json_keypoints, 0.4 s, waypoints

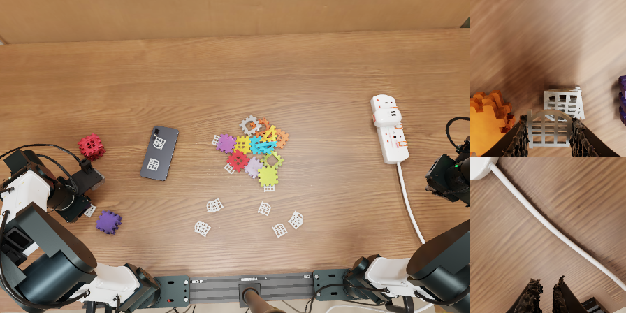R 202 -427 144, -1 1 -100, -67 -75 0, 6. L 220 436 42, 3 3 -100, -66 -75 -4, 27. Camera 33 32 908, 33 0 -94, -4 -100 -1
{"right": {"points": [203.8, -427.7, 264.0, 210.9, -417.3, 144.0, 193.6, -436.6, 144.1]}, "left": {"points": [216.4, 432.5, 161.8, 204.3, 418.4, 40.9, 235.5, 453.7, 42.9]}}

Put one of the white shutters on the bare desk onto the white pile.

{"right": {"points": [203.8, -427.6, 263.9, 210.5, -417.6, 143.9, 193.9, -436.2, 144.0]}, "left": {"points": [218.1, 427.9, 147.1, 203.7, 412.0, 27.1, 231.7, 443.6, 27.0]}}
